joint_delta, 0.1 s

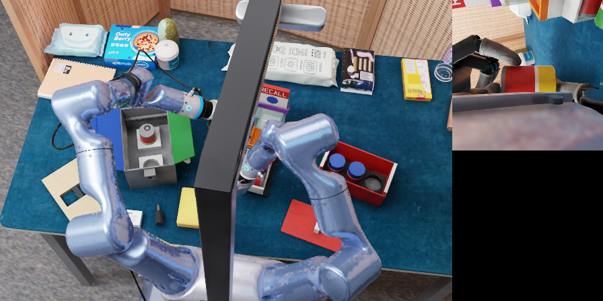R joints 134 -72 -28 -95 -136 30 -38, 346 50 168, 89 32 -32, -35 7 -93, 59, tips -23 67 137, -29 144 136, -29 83 76, -47 87 73, -63 88 64. L joints -85 -65 9 -74 130 45 -75, 367 55 183, -67 -10 -74, 37 -90 -21, 46, tips 33 77 135, 38 141 134, 36 85 76, 53 87 71, 71 91 66. Camera -339 -48 1463, 48 7 -87, 15 -99 0

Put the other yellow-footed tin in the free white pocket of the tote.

R500500500500500500500475t500500500i500500500m500500500r500500500l500500500 L500500500500500500500474t500500500i500501500
